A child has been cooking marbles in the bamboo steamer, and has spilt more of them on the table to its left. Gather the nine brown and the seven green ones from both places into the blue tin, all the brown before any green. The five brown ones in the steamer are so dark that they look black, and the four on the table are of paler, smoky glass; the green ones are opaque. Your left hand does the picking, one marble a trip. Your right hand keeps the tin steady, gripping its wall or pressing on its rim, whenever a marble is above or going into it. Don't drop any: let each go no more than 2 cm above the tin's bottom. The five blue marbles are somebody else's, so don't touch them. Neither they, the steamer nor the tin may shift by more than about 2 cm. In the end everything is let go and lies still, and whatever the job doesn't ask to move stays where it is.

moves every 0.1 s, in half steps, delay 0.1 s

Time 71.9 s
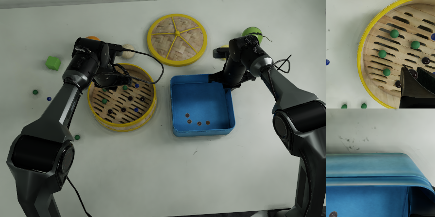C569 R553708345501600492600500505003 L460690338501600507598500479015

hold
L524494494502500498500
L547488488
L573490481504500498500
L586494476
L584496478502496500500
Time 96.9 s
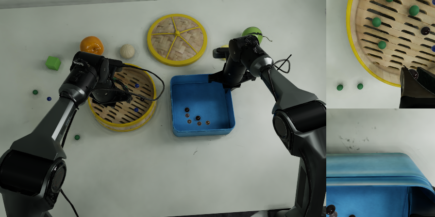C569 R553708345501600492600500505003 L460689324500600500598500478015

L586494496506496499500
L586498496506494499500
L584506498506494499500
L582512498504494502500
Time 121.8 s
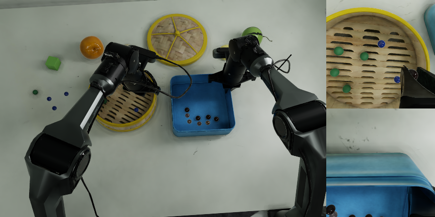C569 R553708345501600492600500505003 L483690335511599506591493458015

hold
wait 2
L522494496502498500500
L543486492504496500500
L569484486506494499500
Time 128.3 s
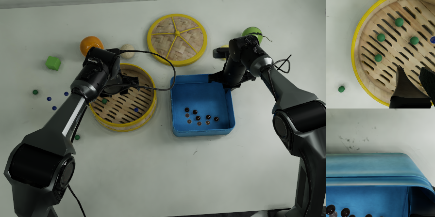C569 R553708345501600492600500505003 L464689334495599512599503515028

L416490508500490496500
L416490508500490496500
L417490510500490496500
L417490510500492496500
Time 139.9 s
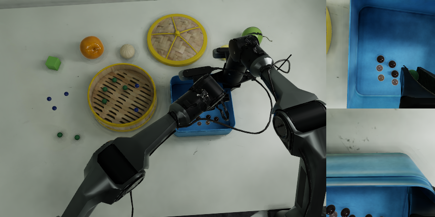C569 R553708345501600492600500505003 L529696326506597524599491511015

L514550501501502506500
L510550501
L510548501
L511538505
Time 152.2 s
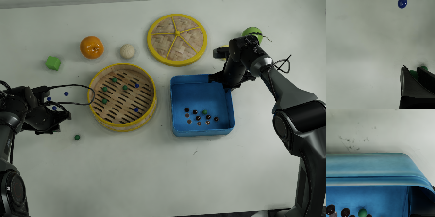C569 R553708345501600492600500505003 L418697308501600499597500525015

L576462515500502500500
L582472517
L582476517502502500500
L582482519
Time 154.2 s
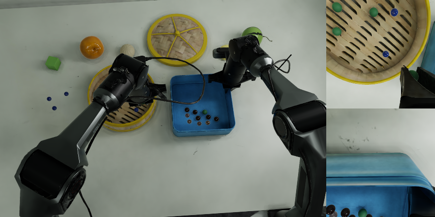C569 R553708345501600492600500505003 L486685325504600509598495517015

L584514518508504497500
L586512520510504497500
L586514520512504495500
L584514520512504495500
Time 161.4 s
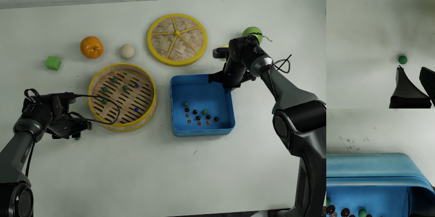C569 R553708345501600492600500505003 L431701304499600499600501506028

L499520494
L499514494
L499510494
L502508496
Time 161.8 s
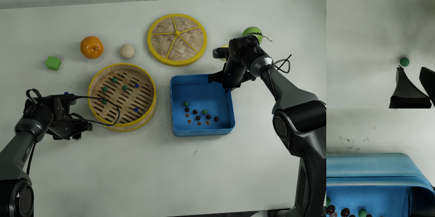C569 R553708345501600492600500505003 L431703304499600499600501506028

L502508496
L502508496
L500508496
L500506498
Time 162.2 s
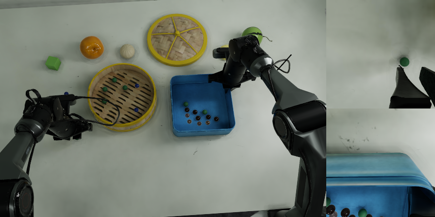C569 R553708345501600492600500505003 L431703304500600498600500507028

hold
hold
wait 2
L498512502
L499520506
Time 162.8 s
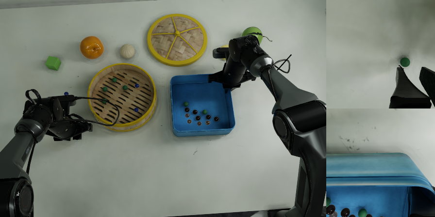C569 R553708345501600492600500505003 L431704303500600498600500507028

L499524508
L499522508
L499518506
L500516504
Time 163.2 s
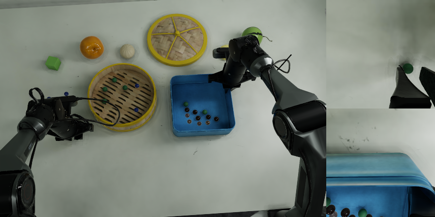C569 R553708345501600492600500505003 L431708304500600498600500507028

L500516502
L500516500
L500514500
L500510500
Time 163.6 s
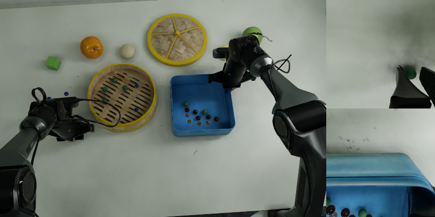C569 R553708345501600492600500505003 L431710305500600498600500507028

L500504502
hold
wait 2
L500500502500500502495
L500500500500500502495
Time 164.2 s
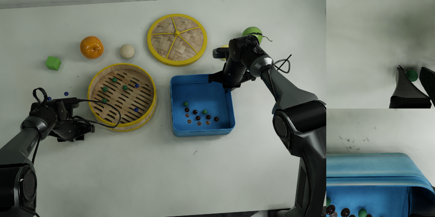C569 R553708345501600492600500505003 L431711305500600498600500507027

L500500500500500500490
L498498500500500500490
L500498500500500502490
L500500500500500502492
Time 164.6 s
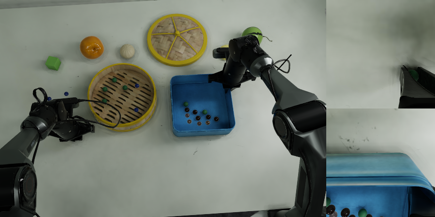C569 R553708345501600492600500505003 L431711305500600498600500507016

L500500500500500500493
L500498500500500500495
L500500500500500500495
L500482500500500500505
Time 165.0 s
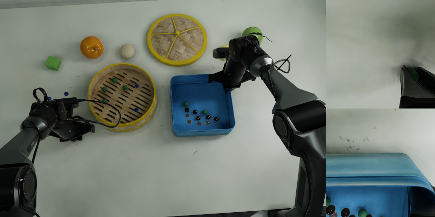C569 R553708345501600492600500505003 L431711305500600498600500508015

L500464500
L500442502
L500424504
L498440502
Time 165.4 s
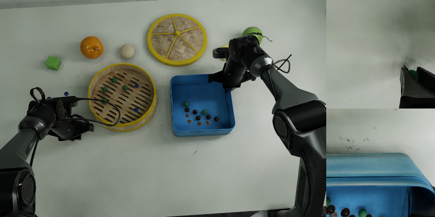C569 R553708345501600492600500505003 L431708304501600498600500508015

L500464500
L500482500
L498486502
L498486502
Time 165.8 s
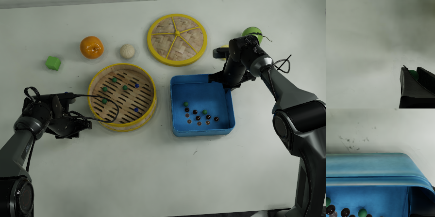C569 R553708345501600492600500505003 L431703305501600498600499508015

L498486502
L498490502
L500494502
hold
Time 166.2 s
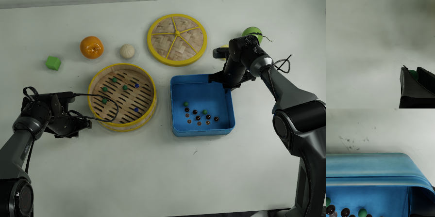C569 R553708345501600492600500505003 L431701305501600498600499508015

hold
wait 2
L506476503
L514452505
L537440509502502500500
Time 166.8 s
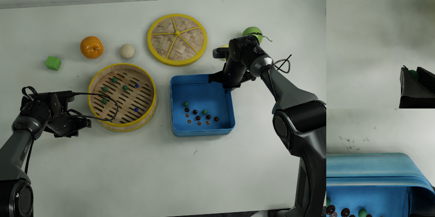C569 R553708345501600492600500505003 L431699305501600499600499508015

L555444511
L572458514502504500500
L580468517
L582476519502502502500
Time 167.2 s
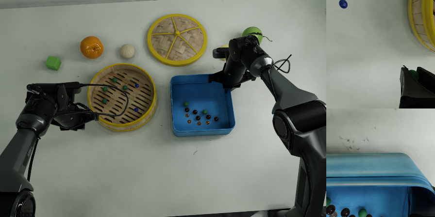C569 R553708345501600492600500505003 L440690308501600500600499507015

L582484519502502502500
L584494518502504502500
L584502518
L586506520502504500500
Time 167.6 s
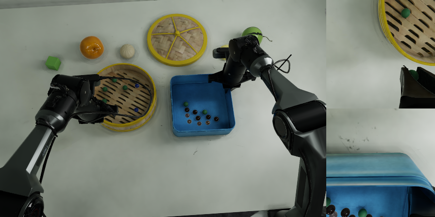C569 R553708345501600492600500505003 L454686312500600504600499505015

L586508520502504500500
L584510520504506502500
L586510520504506502500
L586510520504506502500
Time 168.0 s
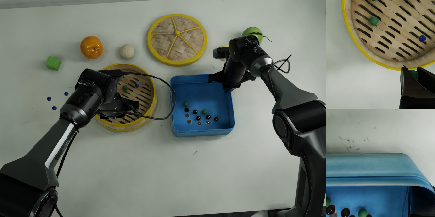C569 R553708345501600492600500505003 L468685315501600507600499502015

L586512522504504502500
L586512520504504502500
L586512520504504502500
L584512520504506502500
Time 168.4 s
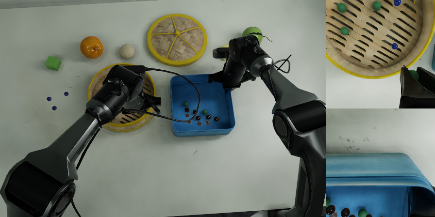C569 R553708345501600492600500505003 L480685319501599510600499500015

L586514520504506502500
L586514520504506502500
L586514518506506503500
L586514518508506501500
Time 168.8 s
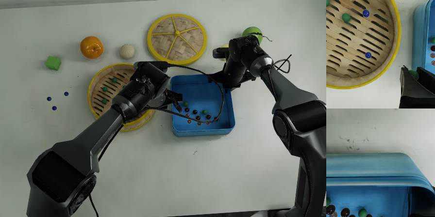C569 R553708345501600492600500505003 L496685323502599515600499497015

L586516518510504499500
L584516520510504497500
L582526519508504499500
L582534519506504499500
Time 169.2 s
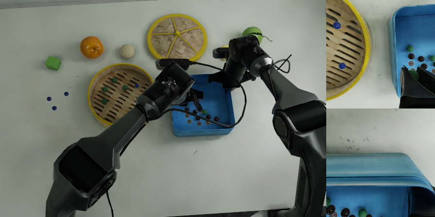C569 R553708345501600492600500505003 L511686327504598521600497494015

L574552515
L566566514502504502500
L549576510
L535576505499504506500
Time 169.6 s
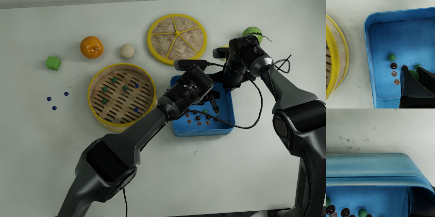C569 R553708345501600492600500505003 L521692330505597523600497493015

L527566506
L523554506
L516546505500502502500
L514540503
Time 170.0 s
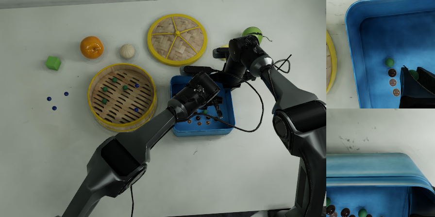C569 R553708345501600492600500505003 L524703330501598521600500492015

L512534503
L512532503500502500500
L512532501
L510526501
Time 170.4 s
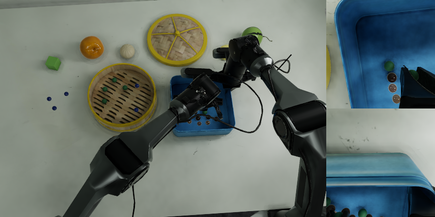C569 R553708345501600492600500505003 L525706331501598521600501493015

L510524499
L510526501500504500500
L510524501
L510520499500504500514
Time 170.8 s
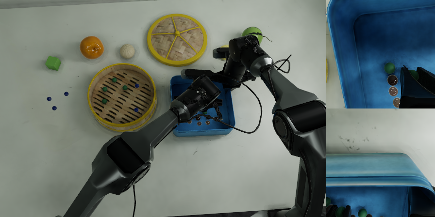C569 R553708345501600492600500505003 L525709331500598520600502493015

L510516499500504500507
L510512499
L508512499
L508512497
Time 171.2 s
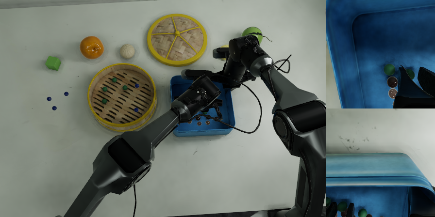C569 R553708345501600492600500505003 L525709331500598520600502493023

L508510499
L506508499
L504502502
hold
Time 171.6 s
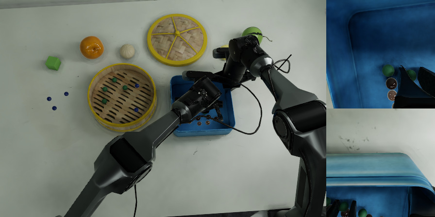C569 R553708345501600492600500505003 L526711330500598520600502492022

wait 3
L500478500504498498500
L498456500506498495500
L492430501507500493500
L486410501507500491500
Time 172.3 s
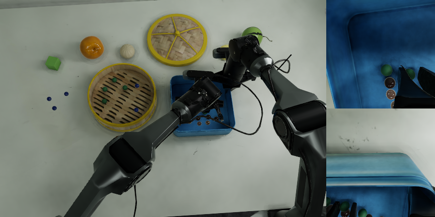C569 R553708345501600492600500505003 L526708331501598521600501491022

L472406501505500493500
L458410500
L436430498496500500506
L417446498492498503506
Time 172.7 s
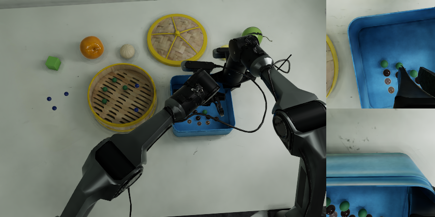C569 R553708345501600492600500505003 L526695332506596526599496489022

L405468495488500503500
L399482493486500505500
L401490493486500505500
L403494495486500505500
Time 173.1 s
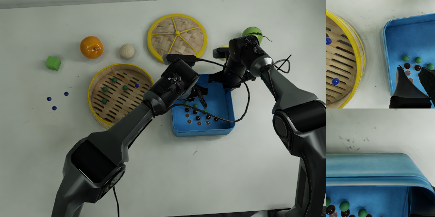C569 R553708345501600492600500505003 L511689332504598521599498489028

L403496495486500503500
L405496493486502503500
L403496493486502503500
L405496491486502503500
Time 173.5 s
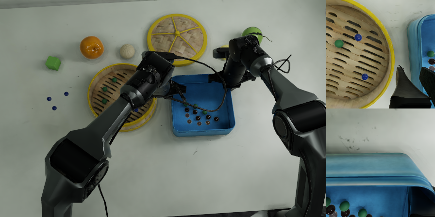C569 R553708345501600492600500505003 L496688332502599515599500487028

L405496491486500501500
L405498489486500501500
L404500487488500501500
L404500487488500501500
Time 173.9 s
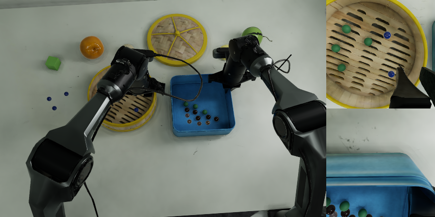C569 R553708345501600492600500505003 L481688333501599511599500486028

L406502487488500501500
L407504488490500501500
L410506486490500501500
L438504486492500501500
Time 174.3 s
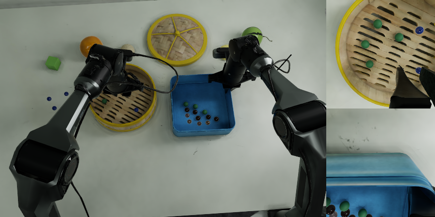C569 R553708345501600492600500505003 L466689333500600506599501486028

L449506487492500501500
L455508488492500499500
L455510486492500499500
L457510486494498499500
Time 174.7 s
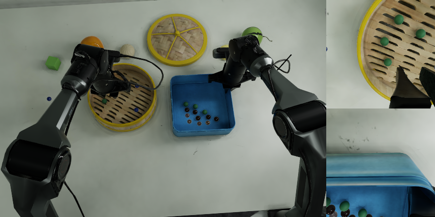C569 R553708345501600492600500505003 L458691333500600504599501484028

L471516487492498501500
L483518488494498499500
L489518491494498499500
L489522491494498499500
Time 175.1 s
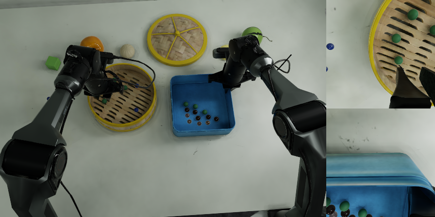C569 R553708345501600492600500505003 L454692332499600502599501484028

L489524491492498499500
L489526491492498499500
L491524491494496499500
L493516491494496499500
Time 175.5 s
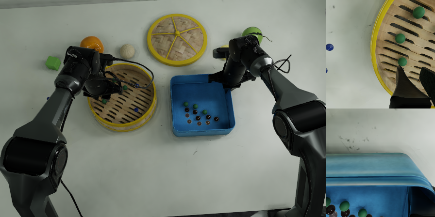C569 R553708345501600492600500505003 L453695332499600500599501484028

L495512490
L495508490
L495508490
L495506490
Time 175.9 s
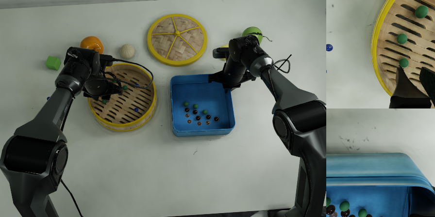C569 R553708345501600492600500505003 L452696332499600499599501484028

L497506490
L497506492
L497506492
L499504494
hold
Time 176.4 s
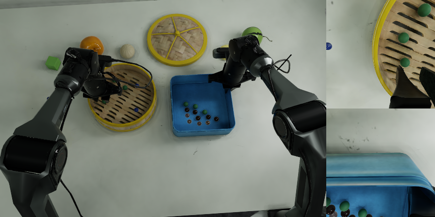C569 R553708345501600492600500505003 L452697332500600498599500485028

hold
hold
L500512504
L501520506
L501526506
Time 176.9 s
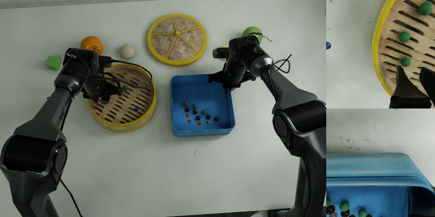C569 R553708345501600492600500505003 L452698331499600497599500485028

L501524508
L501518510
L501516508
L501516508
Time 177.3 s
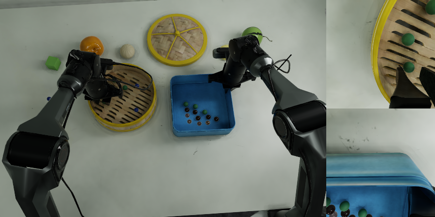C569 R553708345501600492600500505003 L452701332499600496599500485028

L501518506
L501516506
L501510506
L501504506
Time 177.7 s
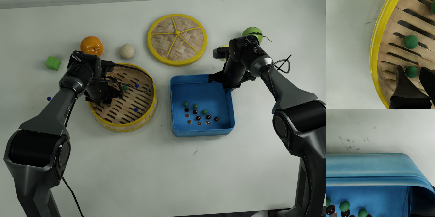C569 R553708345501600492600500505003 L452704332499600496599500485028

L501500506
L501500506
L501500506
L501500506
L500500504
hold
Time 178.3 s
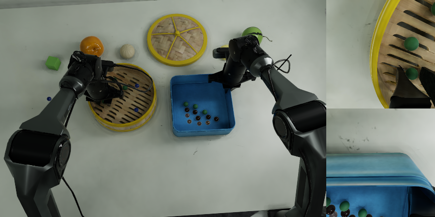C569 R553708345501600492600500505003 L452704332499600497599500485028

hold
hold
hold
L500498500500500500495
L500500500500500500495
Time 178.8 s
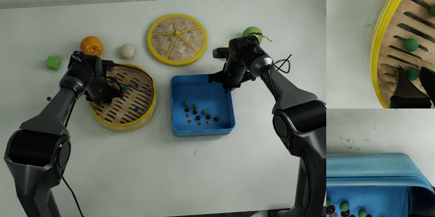C569 R553708345501600492600500505003 L452704332500600497599500485027

L500500500500500500490
L500500500500500500490
L500500500500500500490
L500498500500500500492
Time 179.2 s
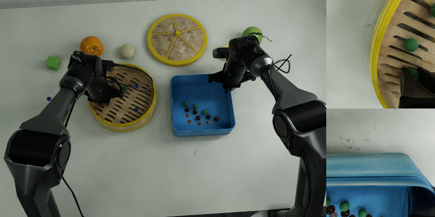C569 R553708345501600492600500505003 L452704332500600497599500485016

L498500500500500500493
L500500500500500500495
L500500500500500500505
L500480500502500500500
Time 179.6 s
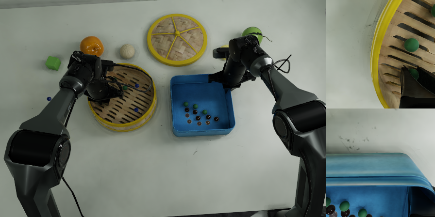C569 R553708345501600492600500505003 L452704332500600497599500485015

L500460500504500500500
L500422500508500499500
L500388502512500499500
L500406502510500499500
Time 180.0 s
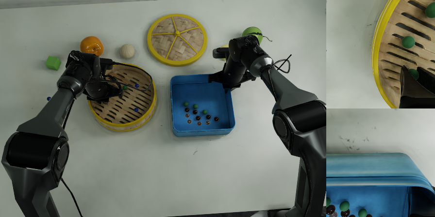C569 R553708345501600492600500505003 L452699332500600499599500485015

L500440502506500499500
L500472498
L500484498
L500484500
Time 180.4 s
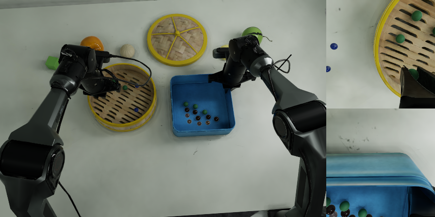C569 R553708345501600492600500505003 L452692333500600502599500485015

L500484500
L500486502
L500490502
L500494502
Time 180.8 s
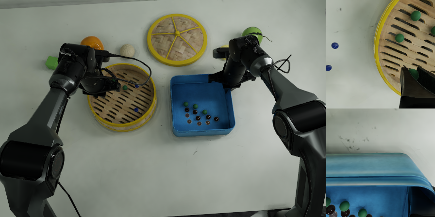C569 R553708345501600492600500505003 L452690333500600502599500485015

hold
hold
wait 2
L524494500504500500500
L548488500
